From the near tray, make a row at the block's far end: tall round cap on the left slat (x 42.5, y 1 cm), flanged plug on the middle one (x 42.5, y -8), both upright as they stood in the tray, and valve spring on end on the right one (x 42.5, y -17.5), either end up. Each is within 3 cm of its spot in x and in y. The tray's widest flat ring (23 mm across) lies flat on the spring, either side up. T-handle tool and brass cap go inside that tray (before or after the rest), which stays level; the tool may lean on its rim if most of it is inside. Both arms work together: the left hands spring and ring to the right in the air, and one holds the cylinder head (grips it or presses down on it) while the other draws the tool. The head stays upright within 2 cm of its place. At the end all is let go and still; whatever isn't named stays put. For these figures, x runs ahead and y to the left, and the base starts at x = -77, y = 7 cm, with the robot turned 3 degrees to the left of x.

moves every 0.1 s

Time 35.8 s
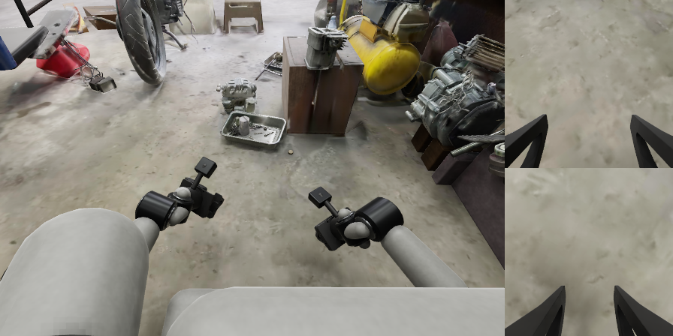C547 R545661331483592535584495554039e589603244 L469652358536571560584504446070e434601246

R487504489496496501500e507493508 L510496494500505497500
R492504492497497500500e508493509 L509496496500504498500
R498504496498498499500 L507496497500503498500
R499508495498498499500 L508496497500503498500
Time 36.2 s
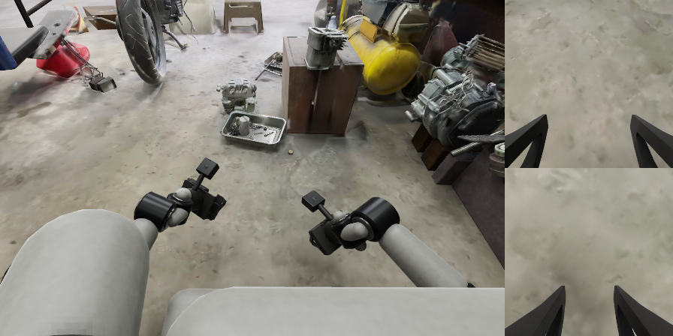C547 R541662328479593531582499558039e590601246 L471651356540571558581502442070e433601245

R497508494497498499500 L507497497500503498500
R496508494497498499500 L507496497500503498500
R496507495498498500500 L509496497500503498500
R498506497 L507497498
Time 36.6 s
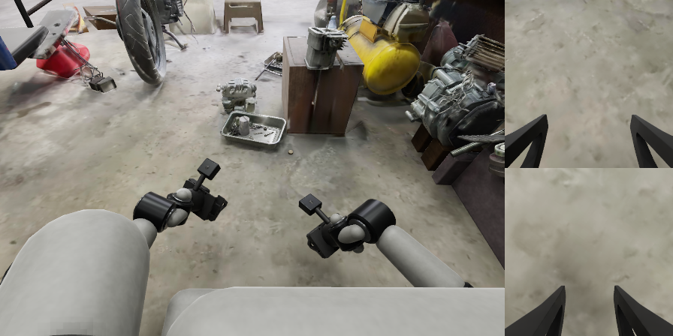C547 R540663326479593529580500559039e590601247 L472651355542571557580501440070e432600245

R500504498e504496505 L505497499
R501504498e504496505 L504497500
R501503498 L504497500
R501503499 L504497500
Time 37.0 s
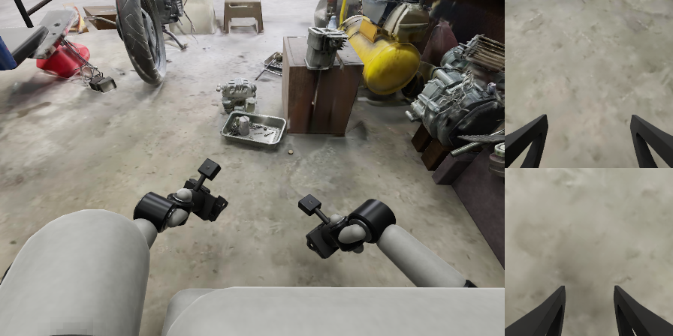C547 R540664326478593528580501560039e591600248 L472651355542571557580501440070e432600245

R501503498 L504497500
R500502498 L503498500
L502499500
hold
